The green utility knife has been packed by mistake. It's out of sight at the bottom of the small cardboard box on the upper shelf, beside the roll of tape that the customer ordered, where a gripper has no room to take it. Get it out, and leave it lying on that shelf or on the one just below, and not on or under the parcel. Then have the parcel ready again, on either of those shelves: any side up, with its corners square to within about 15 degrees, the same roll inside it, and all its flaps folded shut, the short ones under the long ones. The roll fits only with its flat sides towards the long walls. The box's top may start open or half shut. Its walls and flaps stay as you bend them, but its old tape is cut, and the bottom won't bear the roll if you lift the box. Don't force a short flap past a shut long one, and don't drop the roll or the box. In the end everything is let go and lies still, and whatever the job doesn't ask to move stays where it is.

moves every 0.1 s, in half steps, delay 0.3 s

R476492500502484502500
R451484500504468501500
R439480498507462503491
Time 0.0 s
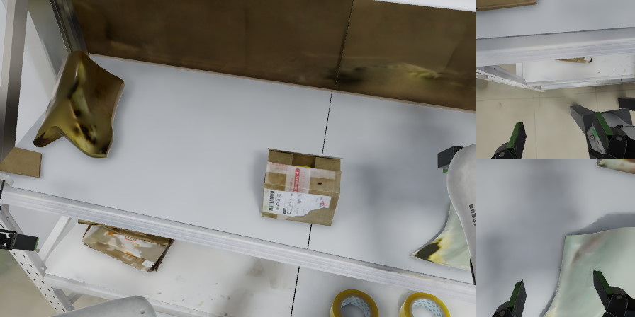C547 R605651376508587548599498488087e573639236 L386689362510589545598498481088e441675239

R445482497505464503491
R445484499505464503488
R445482499505464503500
R443480497505464503492
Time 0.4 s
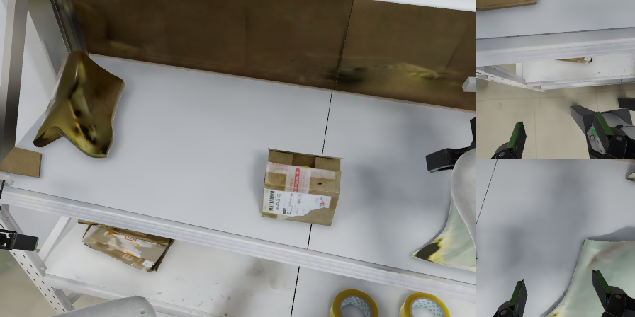C547 R595648376496586551600499510082e579640234 L386689362510589545598498481088e441675239

R443480497505464503495
R441480500505464505491
R441480500503464506495
R441480500503464504491
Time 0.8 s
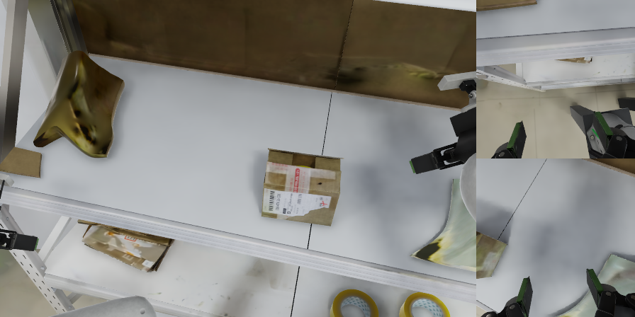C547 R583644376481584551593499536071e588641234 L386689362510589545598498481088e441675239

R439478500502464502495
R439480500503464504492
R439480500503464504500
R438484502503464504491
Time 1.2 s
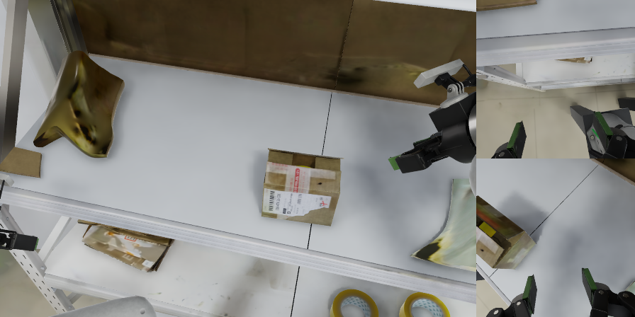C547 R568639376464581545578500563059e598639238 L386689362510589545598498481088e441675239

R435486501503464504495
R435490501501462506491
R435490499501462506500
R437492500501466504491
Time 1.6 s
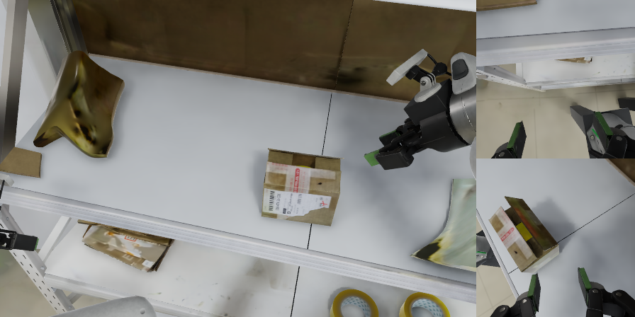C547 R555636375451579536558500581049e605636245 L386689362510589545598498481088e441675239

R447494501501474504495
R460496501501480504500
R482498501500488502500
R482498501500490500500
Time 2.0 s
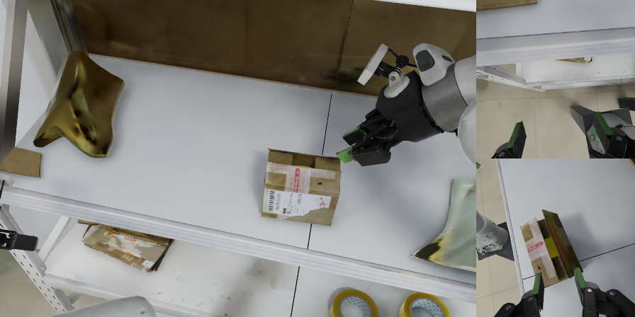C547 R543635375441577524538501592042e610633253 L386689362510589545598498481088e441675239

R480496499502488502500
R476496500500488502500
R484498503500490502500
R486498502500492502500
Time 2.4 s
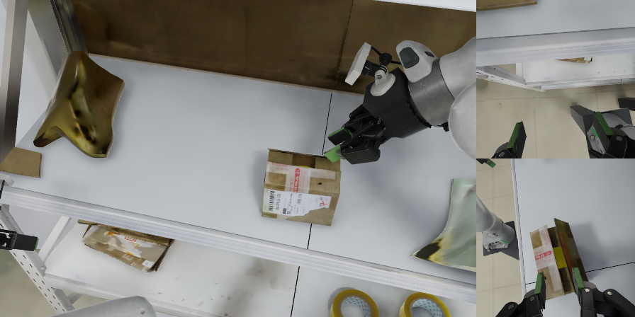C547 R537635375438577518529500596040e611631257 L386689362510589545598498481088e441675239

R486498500500492502500
R486498500500492500500
R486496502500492500500
R492496501
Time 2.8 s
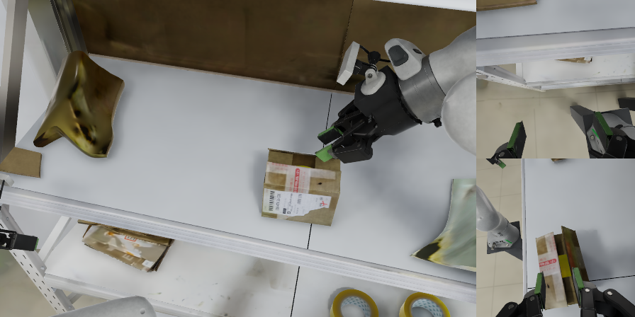C547 R533634375436576514522500598040e611629260 L386689362510589545598498481088e441675239

hold
hold
hold
hold
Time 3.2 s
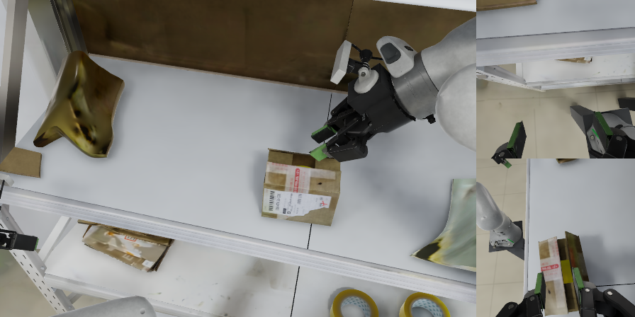C547 R531634375436576512518500598040e611629262 L386689362510589545598498481088e441675239

R493518493497500494500
R484538488496500487500
R482548491497500484500
R486544498500500488500
R494540501
R494540503
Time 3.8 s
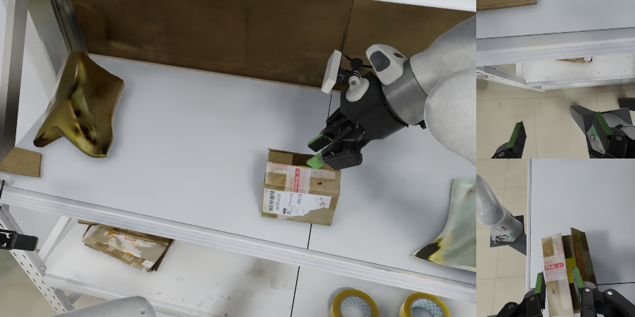C547 R529640373441580510517501598040e611628262 L386689362510589545598498481088e441675239

R498524502
R502508500
R502494512
R504492524
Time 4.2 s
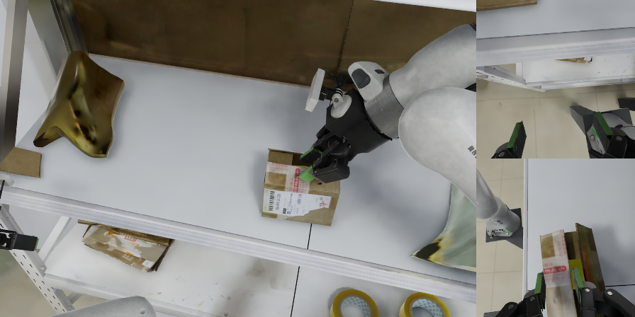C547 R528647373443582509517501598040e610628261 L386689362510589545598498481088e441675239

R504492534
R504490534
R503494528
R504498526
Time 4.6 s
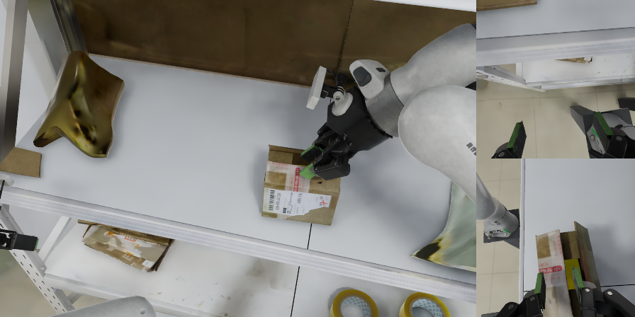C547 R529646377443582510518500598040e609627263 L386689362510589545598498481088e441675239

R503502520
R501504516
R500506514
R501508516
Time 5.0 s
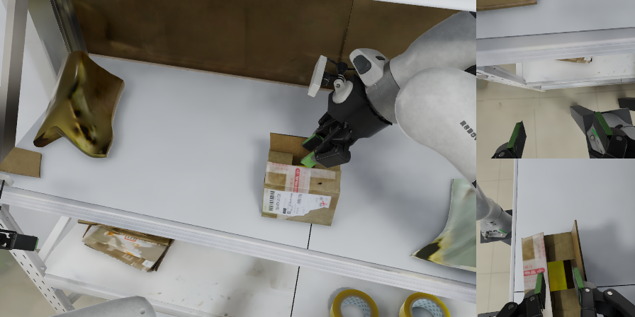C547 R530645381443582510518500598040e607625266 L386689362510589545598498481088e441675239

R501508516
R500508514
R500504510
R499502506
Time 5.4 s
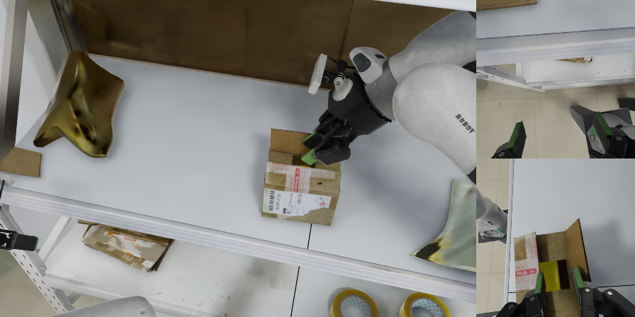C547 R530647384443582510518500598040e607625268 L386689362510589545598498481088e441675239

hold
hold
hold
R497496492485498496500
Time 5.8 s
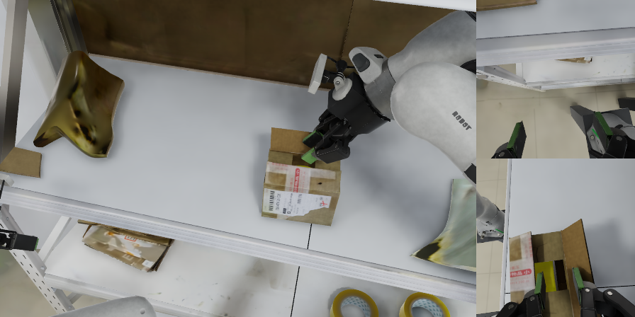C547 R530648385443582510518500598040e606624270 L386689362510589545598498481088e441675239

R497490482468496491500
R499488480462494488500
R499490482466494489500
R500498478466496489500
R502500477464496490500
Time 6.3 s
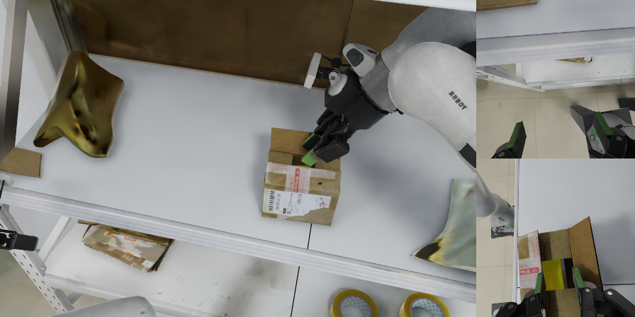C547 R530647383447584497516514598040e603622275 L386689362510589545598498481088e441675239

R499504480464494490500
R499506480466494489500
R495512481476496492500
R489518482487500496500
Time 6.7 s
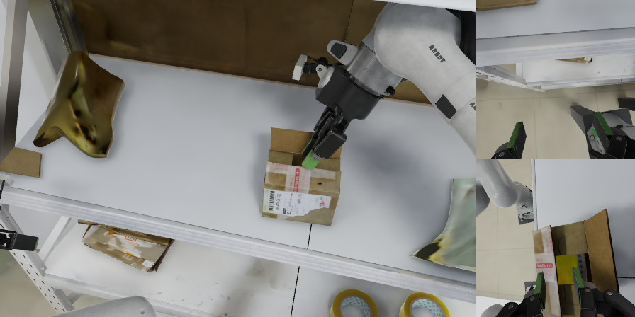C547 R530647378454584473515538591040e596618286 L386689362510589545598498481088e441675239

R494514487
R499504492
R501498492
R500500488
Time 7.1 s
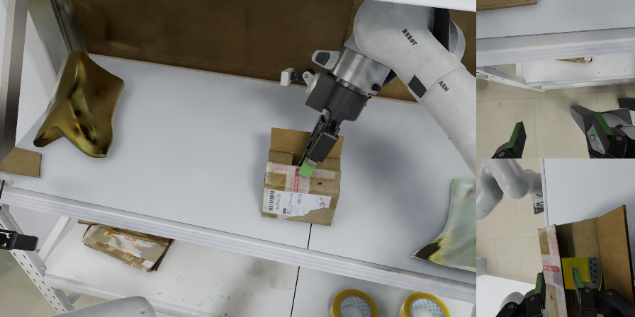C547 R528651374459581459515551585040e591617293 L386689362510589545598498481088e441675239

R500500488
R501500496
R499492494507504507500
R498482490512508512500
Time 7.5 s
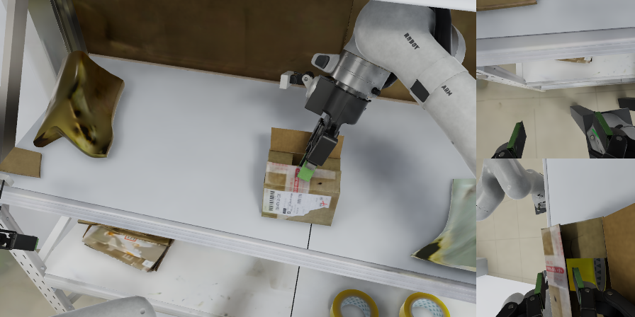C547 R528650373458581459515551585040e592617292 L386689362510589545598498481088e441675239

R499480480523510514500
R499488482531510513500
R495498483535508513500
R497500482533508513500
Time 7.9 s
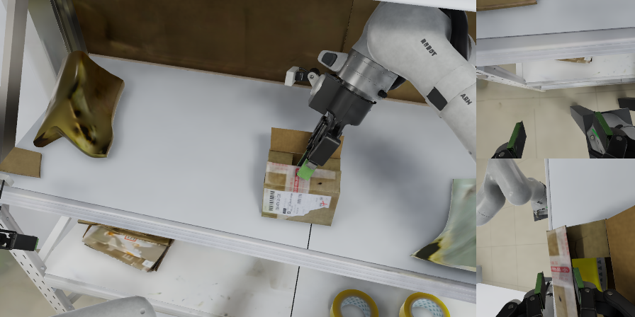C547 R527647372452581466514546588040e596618286 L386689362510589545598498481088e441675239

R499498482532506511500
R499500480534504509500
R496502476533502503500
R498506474534502498500
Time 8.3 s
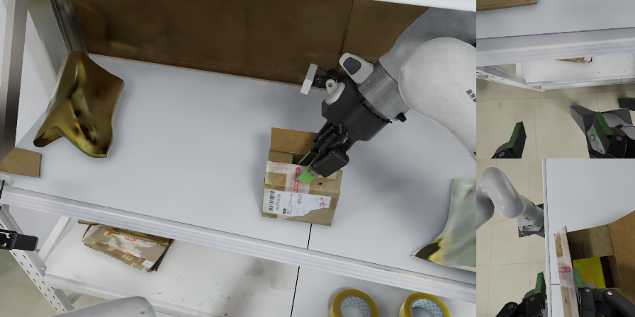C547 R527645369442581488516525596040e606624270 L386689362510589545598498481088e441675239

R495508472522502496500
R497512472508502499500
R499520482
R498524488
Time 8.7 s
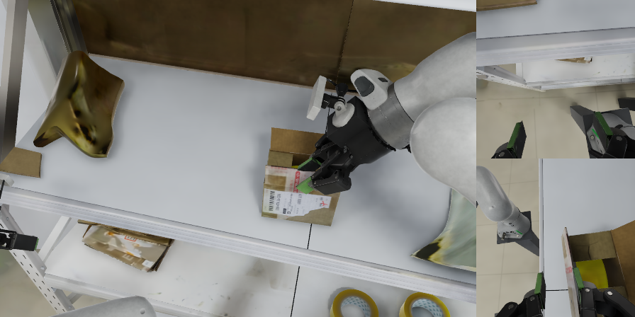C547 R526644364441580508516502599040e612631256 L386689362510589545598498481088e441675239

R499518492
R501508496
R502464500
R500426500
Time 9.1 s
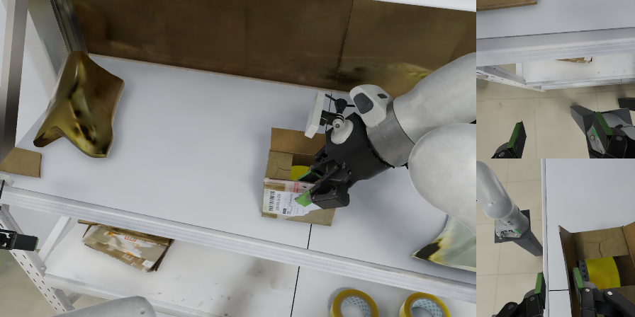C547 R525648360441580509516501599040e613634252 L386689362510589545598498481088e441675239

R507440527
R509486557
R512514559
R510504551
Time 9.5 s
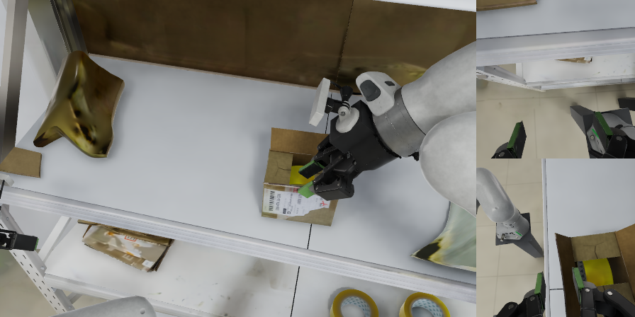C547 R526637361441580510517500599040e612632255 L386689362510589545598498481088e441675239

R512500547
R513510553
R503508532
R499512506500500498518
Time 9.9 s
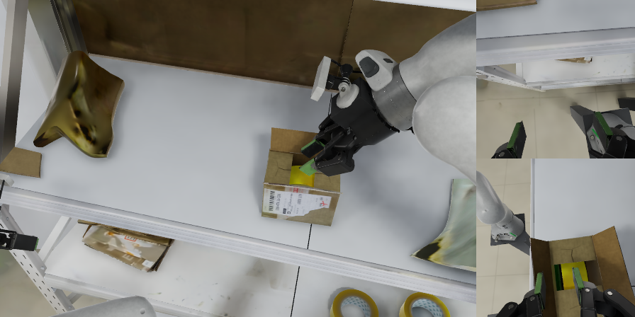C547 R528639372441580510517500599040e609628261 L386689362510589545598498481088e441675239

R499522496500500498518
R500532498499502496515
R500524502502502498505
R502516498
